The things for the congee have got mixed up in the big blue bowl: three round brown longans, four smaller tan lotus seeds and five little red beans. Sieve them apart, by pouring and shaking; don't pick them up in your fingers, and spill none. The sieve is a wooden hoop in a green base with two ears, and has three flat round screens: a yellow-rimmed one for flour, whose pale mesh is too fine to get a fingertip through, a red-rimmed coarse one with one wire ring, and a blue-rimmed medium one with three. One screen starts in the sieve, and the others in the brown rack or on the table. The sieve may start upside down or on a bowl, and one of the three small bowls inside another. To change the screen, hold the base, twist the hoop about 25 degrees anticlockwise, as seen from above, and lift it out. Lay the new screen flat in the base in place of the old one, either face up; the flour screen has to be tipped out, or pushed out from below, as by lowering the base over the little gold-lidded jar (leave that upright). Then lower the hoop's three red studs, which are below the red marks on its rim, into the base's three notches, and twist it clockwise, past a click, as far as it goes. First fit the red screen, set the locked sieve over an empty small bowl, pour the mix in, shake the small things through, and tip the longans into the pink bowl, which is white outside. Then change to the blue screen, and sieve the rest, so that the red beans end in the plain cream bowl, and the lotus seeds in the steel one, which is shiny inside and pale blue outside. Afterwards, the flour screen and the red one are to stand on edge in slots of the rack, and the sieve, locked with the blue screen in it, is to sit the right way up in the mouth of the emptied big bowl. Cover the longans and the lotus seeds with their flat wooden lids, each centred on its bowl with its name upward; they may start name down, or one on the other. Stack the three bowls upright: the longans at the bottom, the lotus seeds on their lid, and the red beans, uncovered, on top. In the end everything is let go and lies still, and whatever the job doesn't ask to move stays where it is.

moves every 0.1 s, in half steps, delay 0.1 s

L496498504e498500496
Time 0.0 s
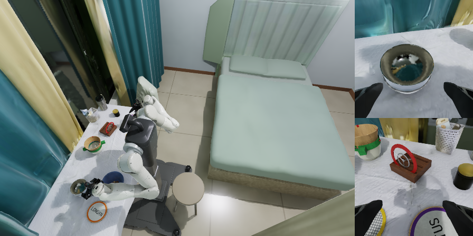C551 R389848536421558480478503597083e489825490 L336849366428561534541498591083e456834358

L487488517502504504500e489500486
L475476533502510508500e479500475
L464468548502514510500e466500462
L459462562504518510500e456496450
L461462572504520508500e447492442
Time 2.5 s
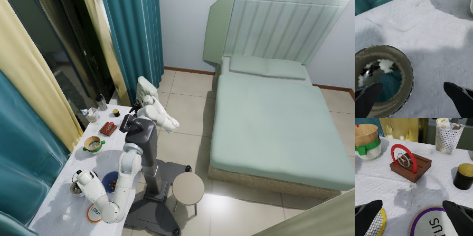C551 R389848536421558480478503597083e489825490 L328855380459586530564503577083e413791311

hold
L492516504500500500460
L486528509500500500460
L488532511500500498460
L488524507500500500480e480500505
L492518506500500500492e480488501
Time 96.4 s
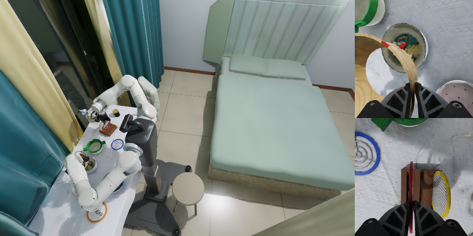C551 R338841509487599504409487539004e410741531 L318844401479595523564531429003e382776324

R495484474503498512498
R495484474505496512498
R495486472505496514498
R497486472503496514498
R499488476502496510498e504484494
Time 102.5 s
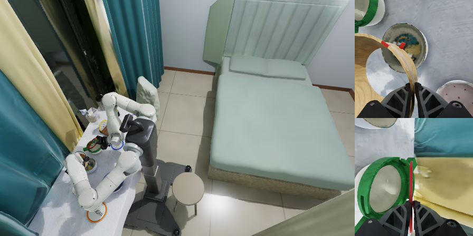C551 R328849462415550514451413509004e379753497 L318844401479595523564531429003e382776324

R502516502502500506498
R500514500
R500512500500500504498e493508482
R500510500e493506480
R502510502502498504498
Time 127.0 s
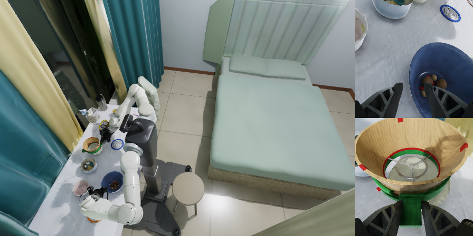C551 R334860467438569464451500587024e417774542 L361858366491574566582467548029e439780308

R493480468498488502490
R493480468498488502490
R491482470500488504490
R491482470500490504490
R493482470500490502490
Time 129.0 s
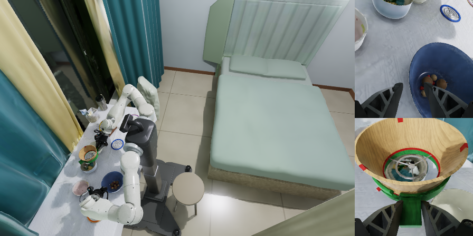C551 R334852446452570448427501568024e406770536 L361858366491574566582467548029e439780308

R493488488500496502490
R493488488
R492488490
R494490490498496502490
R494490490
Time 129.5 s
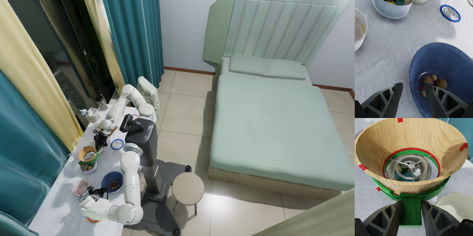C551 R334851445453571447425501566024e404770535 L361858366491574566582467548029e439780308

R494490490
R494488490500498502490
R493488488500496502490
R493488488
R494490492
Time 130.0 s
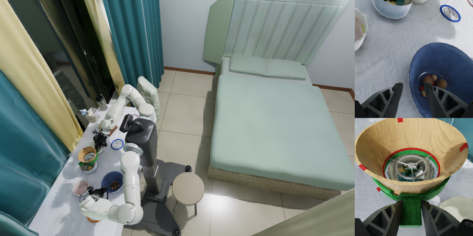C551 R334851443455571446424501564024e403769535 L361858366491574566582467548029e439780308

R494492494
R494492494
R494492496
R494492496
R494492496
R494492496
R496492496
R496492496
R496494498
R496494498
R498494498
R498494498
R496496498
R498496498
R498496498
R498496498
R498496498
R498496498
R494502494 L498510506
R492510490 L497520514
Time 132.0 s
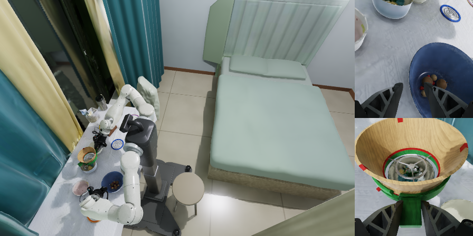C551 R333850442454570446423500564024e403769534 L361858367491574566582468548029e438780307

R491516488 L497524518
R491516488 L497524516
R492516490 L497524516
R492516490 L497524516
R492516490 L495522516
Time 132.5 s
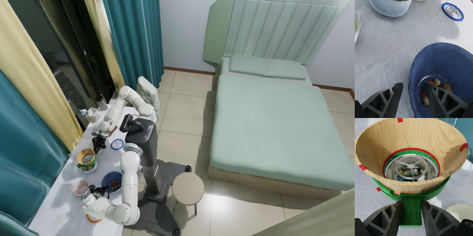C551 R331853440454570445423500564024e400771532 L360864371491574566582468548029e434779307

R494514492 L497518512
R492514490 L498510504
R492516490 L500504498
R492516490
R492516490
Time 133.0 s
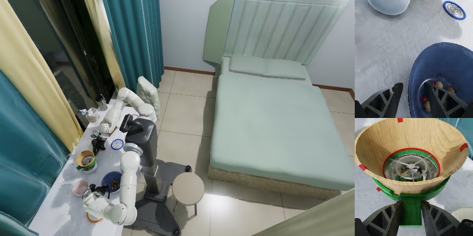C551 R329857437454570445423500564024e397773529 L360866373491574566582467548029e430779307

R494514490
R494512492
R494510494
R494510494
R496508492
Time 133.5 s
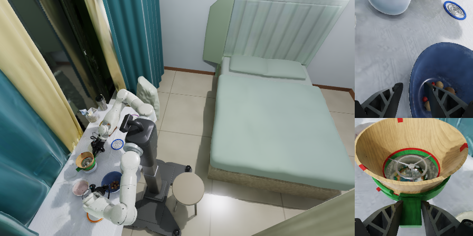C551 R328860436454570446423500564024e395775527 L360867373491574566582467548029e430779307

R496508492
R498504494
R498506498
R500506500
R500508500
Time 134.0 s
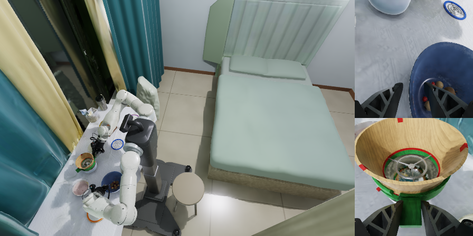C551 R327861435454570445423500564024e394776526 L360867373491574566582467548029e430779307

R500510500
R502512500
R502510500
R502508498
R502508498
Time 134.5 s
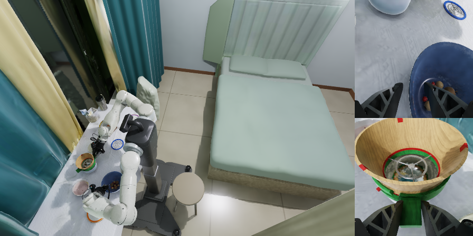C551 R327863435454570445423500564024e394777526 L360867373491574566582467548029e430779307

R502510500
R500512502
R502512500
R502508498
R502506500
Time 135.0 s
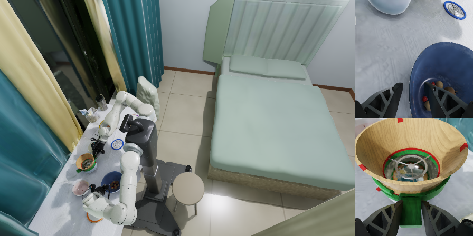C551 R327864435454570445423500564024e393777525 L360867373491574566582467548029e430779307

hold
hold
hold
hold
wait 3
L500500500500500500471
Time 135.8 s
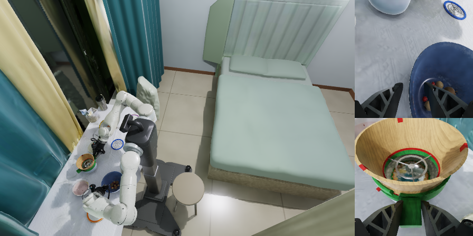C551 R327865435454570445423500564024e393778525 L360867373491574566582467548029e430779307

L500500500500500500471
L500500500500500500483
hold
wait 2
L488460497498492496497
L476418491496486492497
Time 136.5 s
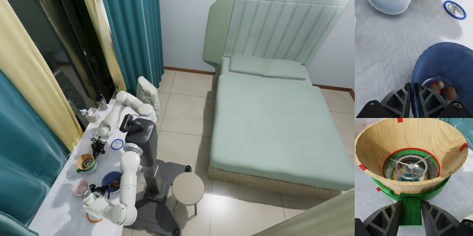C551 R327865435454570445423500564024e393778525 L360866373491575565581467549004e431779307

L452400492496476492497
L441412487496470490497
L437418483493468488497
L435418483491468488497
L425420485492466496497
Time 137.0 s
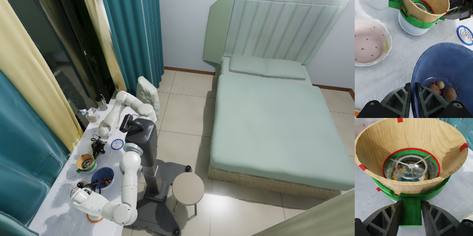C551 R327865435454570445423500564024e393778525 L348845369485580558562462569004e431780307

L417424490492464504497
L428446497492470508497
L436462503495476512497
L446470506497482512497
L445470513497484518497
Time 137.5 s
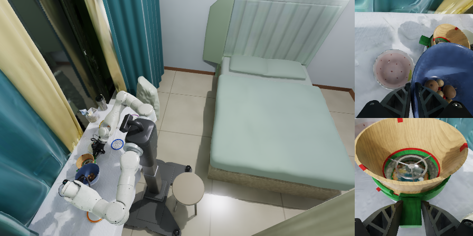C551 R327865435454570445423500564024e393778525 L329830367465581547542469585004e423774306

L437470515495482522497
L453478514497486516497
L453480518497488520497
L441478517495484526497
L461488518497490518497
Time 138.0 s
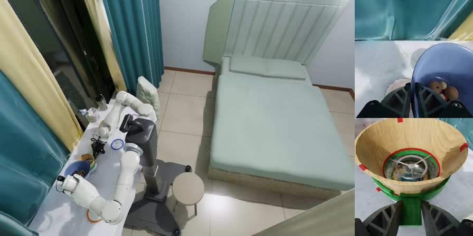C551 R327865435454570445423500564024e393778525 L313823370444574537533479592004e417772307

L461490518497488516497
L443484517495482524497
L463488520497490518497
L469492515495488516497
L455488516493482524497
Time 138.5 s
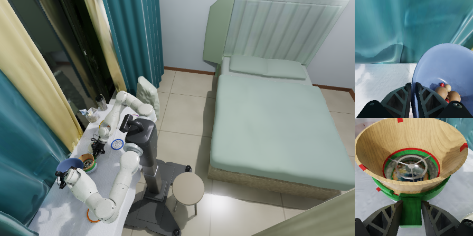C551 R327865435454570445423500564024e393778525 L301820373428564526524488596004e409771309

L461488528493480528497
L473496525491478526497
L491500530489478525497
L503504530489478523497
L521510529489478523497
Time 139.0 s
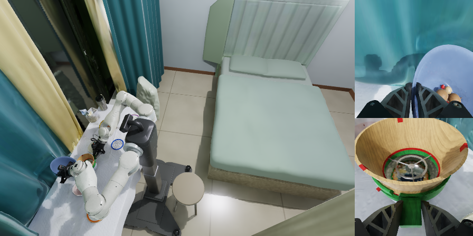C551 R327865435454570445423500564024e393778525 L293817378411545504505500600003e395770315

L533514529487476521497e434524543
L545520530487476517497e434530549
L545516528491480514497
L537514522493486512498
L523518511496496508497
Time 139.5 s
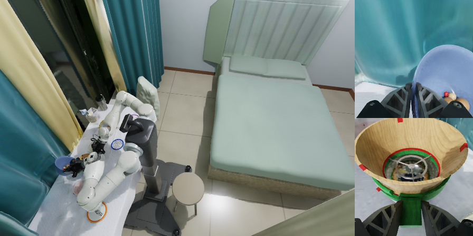C551 R327865435454570445423500564024e393778525 L302820384406528481483510598003e381777325

L512512507496492504497
L512510503496488504497e601738521
L516514495496484504497e604726535
L519526479496480502498e598684542
L518532459496478500498e584628532
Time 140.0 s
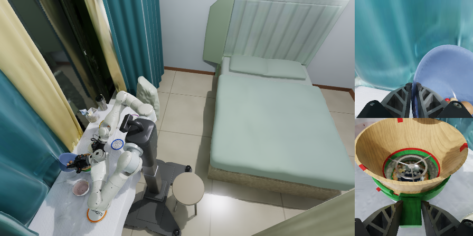C551 R327865435454570445423500564024e393778525 L304821390404521480482511598003e386802329

L515530471498486498498e551564522
L508510494
L506506500498496502498
L506506502e519530521
L506506500498496502498
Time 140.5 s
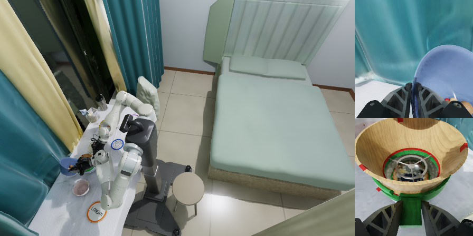C551 R327865435454570445423500564024e393778525 L307825387406520472474513596003e397818335

L502504498
hold
hold
hold
L506498502496500504498
L510496508492500510498
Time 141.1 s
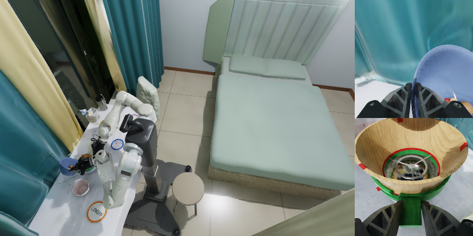C551 R327865435454570445423500564024e393778525 L308826387406519470472514595003e399822337

L510494510491500514498e523524517
L510492510491500514498e529530521
L510496508491498512498
L510492508491498514498
L510494510489500515498
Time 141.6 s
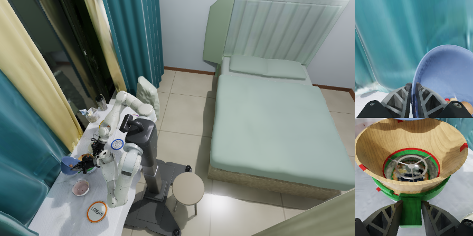C551 R327865435454570445423500564024e393778525 L310824389405505469470518594003e403826340

L511492512489500513498e529524519
L511494512489500513498e535530524
L510500510488498511498
L508496508486498511498
L511494512487500513498e521516515
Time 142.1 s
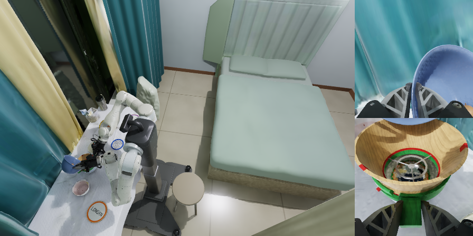C551 R327865435454570445423500564024e393778525 L313823392405490469468525591003e408830344

L511492512487500513498e529520519
L512500509486498509498
L510494510486498511498
L511494514487500513498
L511492514487500513498e527516519
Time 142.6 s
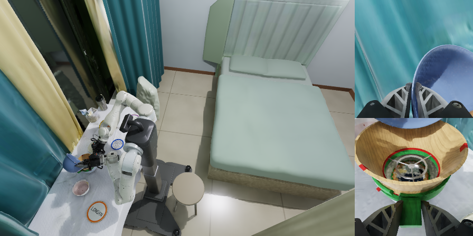C551 R327865435454570445423500564024e393778525 L316822396407477471465533588003e411833347

L511492514486500511498e537520522
L512498509488498509498
L510494510486498511498
L513494513487500513498
L513494513487500513498e525512517
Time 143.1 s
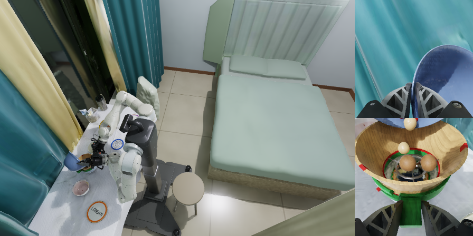C551 R327865435454570445423500564024e393778525 L319820400410465475461539583003e415835350

L513494513486500511498e533514523
L512502509488498509498
L508498508488498511498
L508498510488500511498
L508496510492500508498e523508515
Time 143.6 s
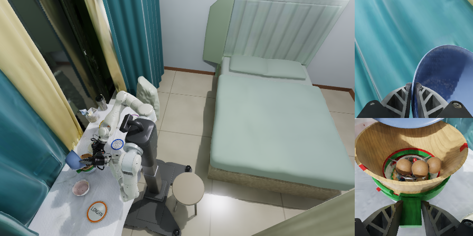C551 R327865435454570445423500564024e393778525 L322820403414453480457545579003e419837353

L504498504e531510519
L504502500496498502498
L504496502492498504498
L506496506492500506498
L506496506494500506498e519506513
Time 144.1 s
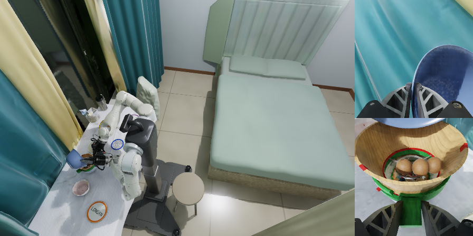C551 R327865435454570445423500564024e393778525 L324819405416449482455547576003e422838355

L502498502e519506513
hold
L500498496
L500496496
L500496496
L500496496
L500496496
L500496496
hold
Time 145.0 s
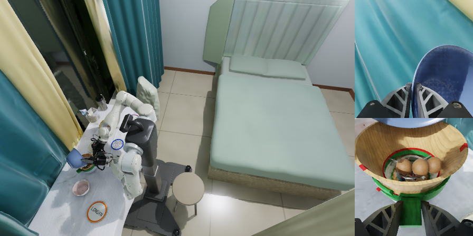C551 R327865435454570445423500564024e393778525 L324819406417447483455548575003e424839357

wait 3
L487494487512500491498
L477488473525500481498
L474480467531500477498
L477480469531500477498
L479480469529504477498
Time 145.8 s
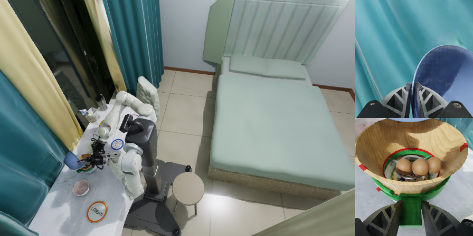C551 R327865435454570445423500564024e393778525 L320817400411462476460541582003e426839356

L479482469527506477498
L493486472517516479498
L505492478509528482498
L517498481503534484498
L521496485499536488498
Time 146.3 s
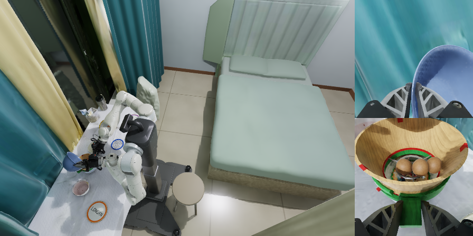C551 R327865435454570445423500564024e393778525 L317816393402486485481533592003e432834346

L521498487497536488498
L521500487497536488498
L521500487497536488498
L521502487497536488498
L522502489495536488498
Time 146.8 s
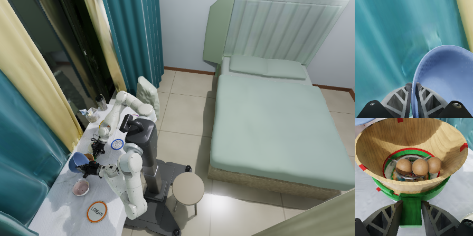C551 R327865435454570445423500564024e393778525 L322817390402497518516535592003e439814322

L522504489495536486498
L521504487495536486498
L521506485495536486498
L521508479495534486498
L519510475497532486498
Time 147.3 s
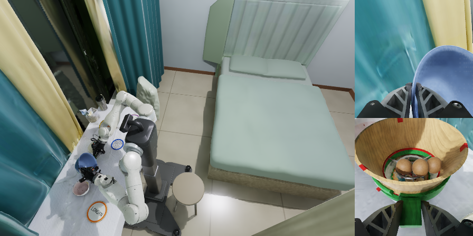C551 R327865435454570445423500564024e393778525 L328817388414510550551533580003e445791311

L519512475497530484498
L519516475495530484498
L521524477493528480498
L523530479493526476498
L525536481491522472498
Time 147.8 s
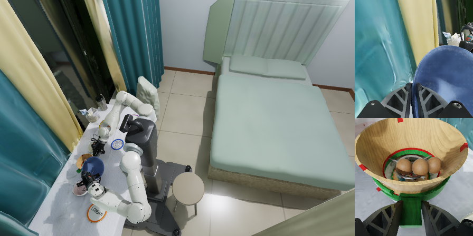C551 R327865435454570445423500564024e393778525 L334821384435524572576525560003e449787311

L525540481489520470498e486502497
L527544485489518468498e482504497
L525544487489514468498
L528548489488512466498
L530552489486510467498
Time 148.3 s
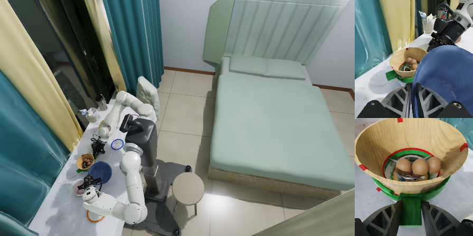C551 R327865435454570445423500564024e393778525 L342833382459547578590506544003e444785309

L532554489486510467498
L532554491486512465498e462494494
L532554489486510465498e456494494
L530550489486510467498
L532554491486510465498
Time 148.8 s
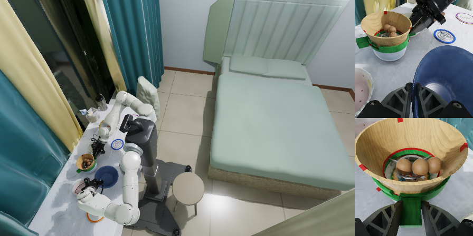C551 R327865435454570445423500564024e393778525 L351846380484566574592483535003e433781307

L532556489486510465498
L520534491493506478498
L510532494498502490498
L508538496498502492498
L508540494496502492498
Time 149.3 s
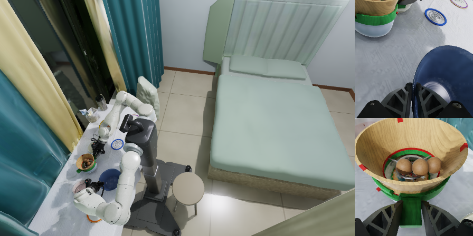C551 R327865435454570445423500564024e393778525 L356856379503572569590468530003e421776307

L506532494498500494498
L506528496498500494498
L504522496498500494498
L504516496
L504514496
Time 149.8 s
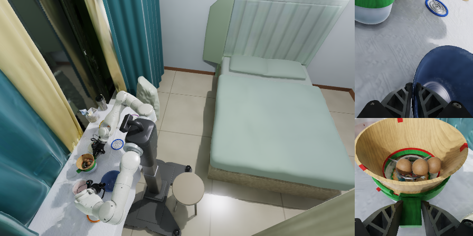C551 R327865435454570445423500564024e393778525 L357863378507574567589465530003e415774307

L502510498
L500510498
L500512496
L502512496
L500512496
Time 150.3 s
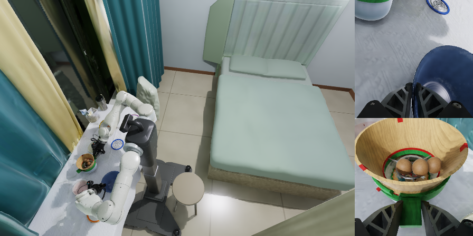C551 R327865435454570445423500564024e393778525 L357865378507574567589464530003e414774308

L500508498
L502504496
L502504496
L502504496
L502502498
L502502498
L502504496
L502504496
L502502498
L502502498
L502504498
L502504498
L502502496
L502502496500500498528
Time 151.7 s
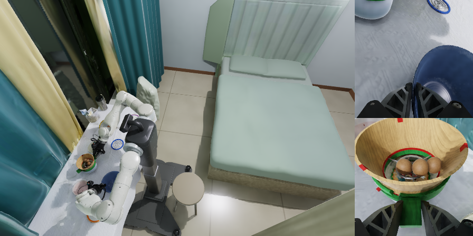C551 R327865435454570445423500564024e393778525 L357866378507573567588464530003e413774308

L502502498500500498528
L500504498500500498520
L502504496
L502502496
L502502496
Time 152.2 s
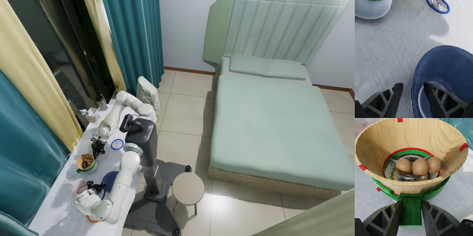C551 R327865435454570445423500564024e393777525 L357866378508573568588464529029e412773308

L502502496
R500486500 L502502496
R500472500 L502502496
R490474490 L499490486
R479482479 L499478476
R507492512 L493470472
R534494550 L493470472
